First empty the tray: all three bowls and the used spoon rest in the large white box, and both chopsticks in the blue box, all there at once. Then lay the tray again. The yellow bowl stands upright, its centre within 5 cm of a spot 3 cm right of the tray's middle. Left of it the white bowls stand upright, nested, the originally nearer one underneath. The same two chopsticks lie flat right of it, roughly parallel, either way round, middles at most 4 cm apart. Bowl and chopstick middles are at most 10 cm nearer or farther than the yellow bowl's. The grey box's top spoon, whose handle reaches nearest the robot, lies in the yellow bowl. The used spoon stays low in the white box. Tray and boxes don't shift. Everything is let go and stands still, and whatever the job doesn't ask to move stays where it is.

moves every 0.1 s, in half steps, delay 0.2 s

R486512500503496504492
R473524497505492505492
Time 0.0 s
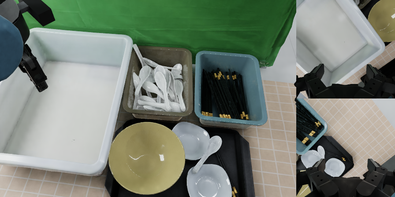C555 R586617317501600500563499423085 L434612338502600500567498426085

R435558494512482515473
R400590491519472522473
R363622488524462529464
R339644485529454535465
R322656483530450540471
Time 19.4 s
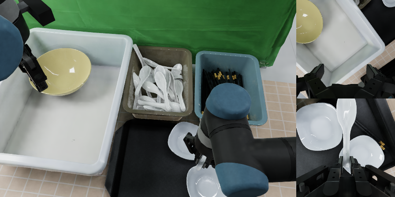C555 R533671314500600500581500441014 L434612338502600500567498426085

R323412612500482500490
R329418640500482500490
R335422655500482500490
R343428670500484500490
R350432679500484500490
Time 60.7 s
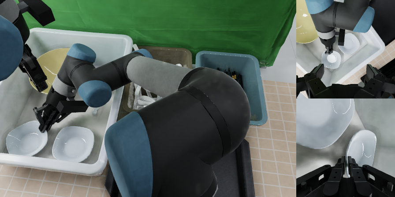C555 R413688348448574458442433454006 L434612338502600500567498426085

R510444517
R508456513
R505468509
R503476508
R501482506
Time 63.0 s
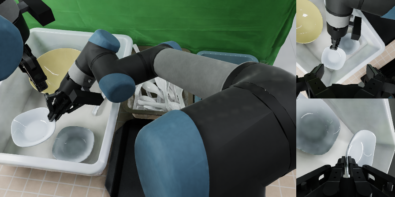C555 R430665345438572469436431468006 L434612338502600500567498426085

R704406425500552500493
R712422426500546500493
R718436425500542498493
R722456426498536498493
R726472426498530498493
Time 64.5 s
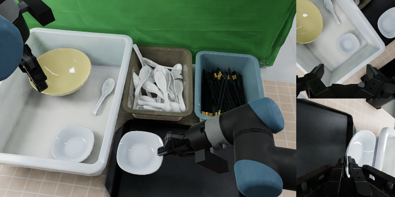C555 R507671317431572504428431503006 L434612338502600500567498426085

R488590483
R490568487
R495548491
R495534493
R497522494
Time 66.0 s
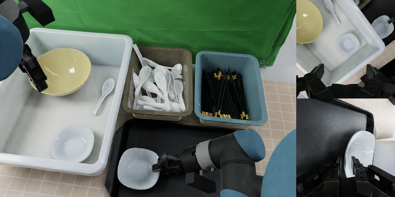C555 R505689314431572505428431506021 L434612338502600500567498426085

hold
R512486500
R522474501
R534448502500496500500
R543424504502494500500
R515394518502480498500
R486368530502468498500
R442350548502450498500
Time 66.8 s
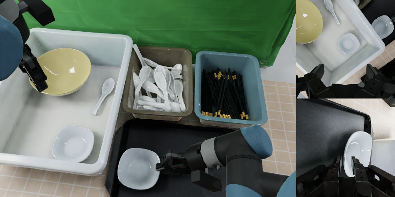C555 R508684314431572504428430505021 L434612338502600500567498426085

R407338561502436498500
R374346573502424498500
R349358580504414497500
R328386587503408496500
R312410591503404496500
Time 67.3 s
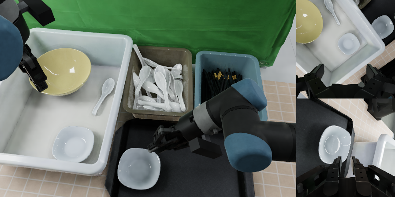C555 R500664322432572487429431486021 L434612338502600500567498426085

R303446595503400496500
R297476597504398497500
R301520597502396498500
R309558598502396498500
R330602591502400498500
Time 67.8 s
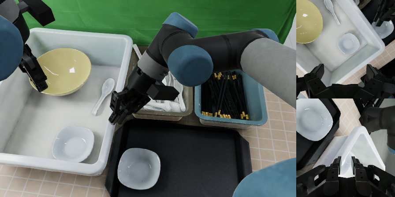C555 R470651338450574455445433450021 L434612338502600500567498426085

R352638586502406498500
R386650571502420500500
R413654560502434500500
R441630542502450500500
R462606531502464500500
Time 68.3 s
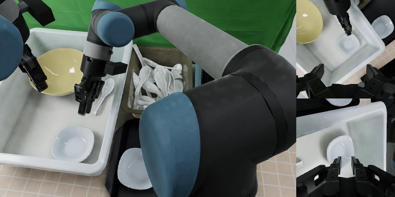C555 R447667351477575438474434430021 L434612338502600500567498426085

R476576519502476500500
R485552512502486500500
R491532507500492500500
R495518505
R496510503
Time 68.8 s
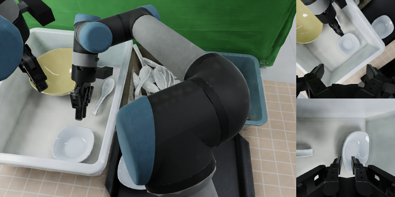C555 R443680355487575436485434426021 L434612338502600500567498426085

R498506500
R498504500
hold
hold
hold
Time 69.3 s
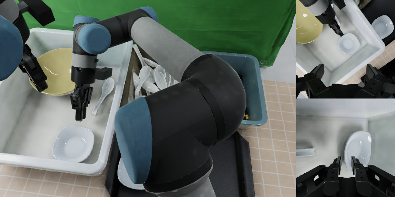C555 R442681355487575435486434426021 L434612338502600500567498426085

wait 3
R499514490
R495526480
R494540471
R491546463
R493540463
R494532467
R495520474
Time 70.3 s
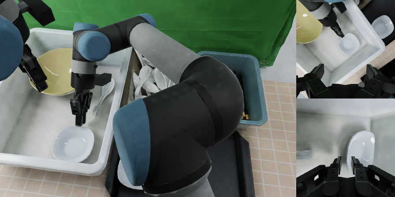C555 R442687352488575435486434426021 L434612338502600500567498426085

R496512482
R496504488502500500478
R497500494502500500478
R497496496502500500478
R500494498
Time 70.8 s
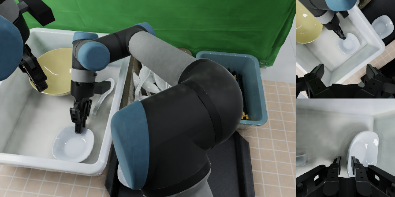C555 R441691348488575435486434426021 L434612338502600500567498426085

R500492500500500500491
R502496500500500500492
R502496500500500500493
hold
hold
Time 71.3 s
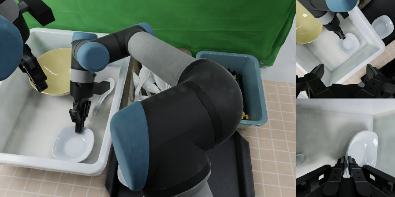C555 R441690348488575435486434426007 L434612338502600500567498426085

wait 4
R500490502
R500480502498500500493
R500458502494500501493
R500438502492500501493
R498434502492502503493
R496436503492502503493
R496450503494502503493
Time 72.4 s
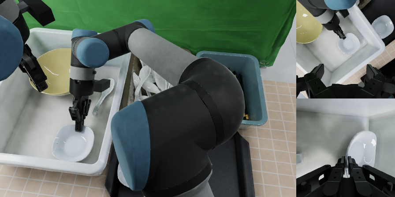C555 R441685348488574433486432428006 L434612338502600500567498426085

R496462503
R496474503
R496482503
R496488503
R496492503
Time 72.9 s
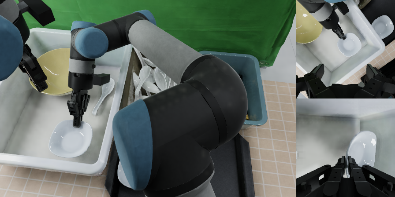C555 R441680348488572432486430429006 L434612338502600500567498426085

R496494503
R496496503
hold
hold
hold
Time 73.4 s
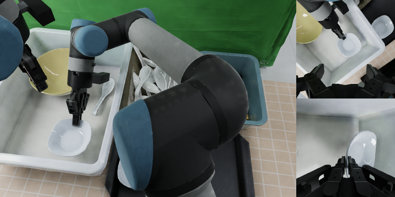C555 R441679348487572432486431429006 L434612338502600500567498426085

hold
hold
hold
R502504498
hold
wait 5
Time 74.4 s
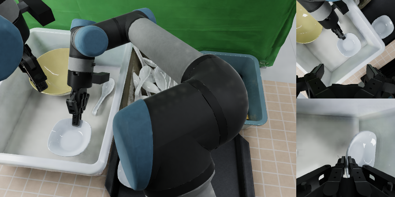C555 R441679348487572432486431429006 L434612338502600500567498426085

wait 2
R502484502500504500494
R506472501500508500494
R522434499502524500494
R538400497502538500494
R567366487502558500494
R594342478502574498494
R626346463502586498494
R650354448504594497494
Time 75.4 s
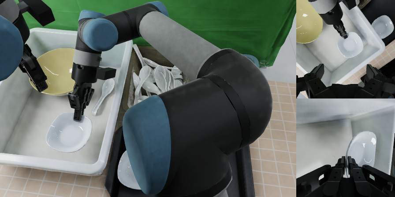C555 R447666347476573436474431432006 L434612338502600500567498426085

R673386433504596497494
R687414421504596497494
R698448409502594498494
R703476403502590498494
R700508397502592498494
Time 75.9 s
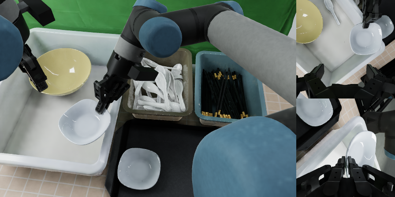C555 R471647339450574456444433451006 L434612338502600500567498426085

R697534391502592498494
R670570395502594498494
R644598398502594498494
R591634413502588498494
R549662427502582498494
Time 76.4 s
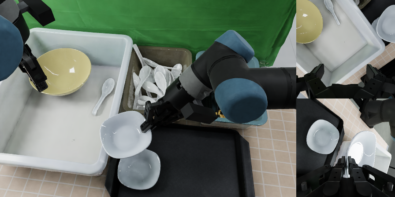C555 R498649325437576481428435478006 L434612338502600500567498426085

R509664446500568498494
R483658460500554498494
R476630473500536500494
R480608483500522500494
R486580488498512500494
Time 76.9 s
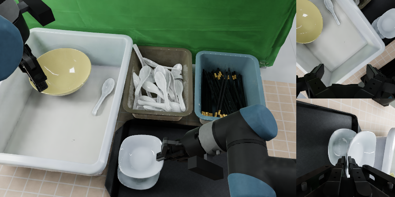C555 R505674315437577509424436509006 L434612338502600500567498426085

R493560493498506500494
R495542495
R497528496
R498518498
R498512498
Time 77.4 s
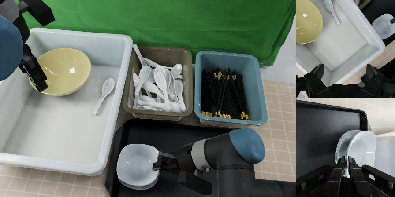C555 R504683314437577512424436513006 L434612338502600500567498426085

R494504499500500500514
R492498499500500500511
R492498501500500500511
R494498501498500500511
R496500501
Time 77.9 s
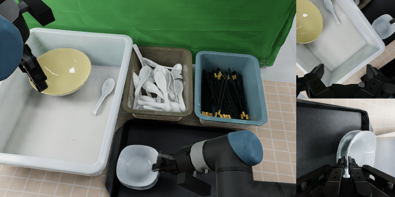C555 R503684314437577512424436513015 L434612338502600500567498426085

hold
hold
hold
R508488501
R520476497
R545448504499500496500
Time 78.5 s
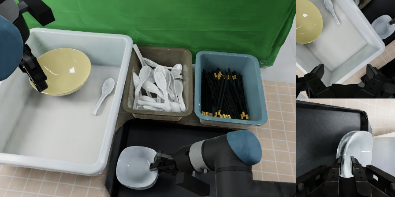C555 R503684314437577511424436514017 L434612338502600500567498426085

R566424513501502494500
R591410548499504480507
R612404582500508468507
R627412618498510454509
R636422645497512444509
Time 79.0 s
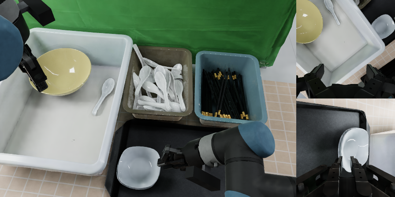C555 R510676316440579511422439515017 L434612338502600500567498426085

R641442665496514438500
R643460679495516434500
R642482687493516432500
R640500691493518430500
R638522690493516432500
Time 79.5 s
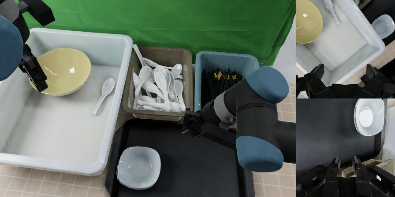C555 R531666340468594513408466522026 L434612338502600500567498426085

R636538688491516435500
R623550667493514444500
R611556651493512450500
R586550616495508462500
R566544588496506472500
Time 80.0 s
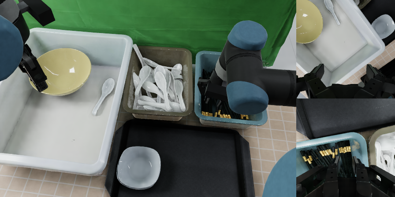C555 R551670367502599510405499530026 L434612338502600500567498426085

R544532559498504482500
R529524539498504488500
R517514522499502494500
R510510513
R505506507
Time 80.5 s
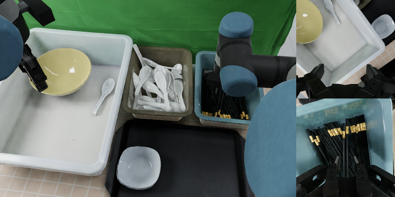C555 R559675378514599508406510533026 L434612338502600500567498426085

R503504504
R502504502
R502502502
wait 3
R503516504
R503530506
R505544507500498500500
R507554505
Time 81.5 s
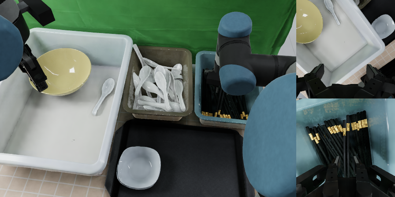C555 R560676379514599508406511533026 L434612338502600500567498426085

R506552503
R506550501
R504540499
R504534499
R502526498
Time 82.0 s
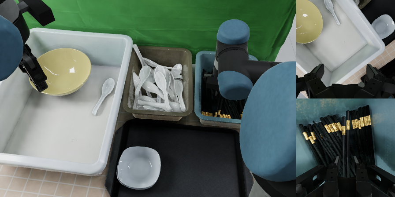C555 R561683380514599509406511532026 L434612338502600500567498426085

R502520498
R501514496
R499510496
R499506496498500500473
R499504496498500500473
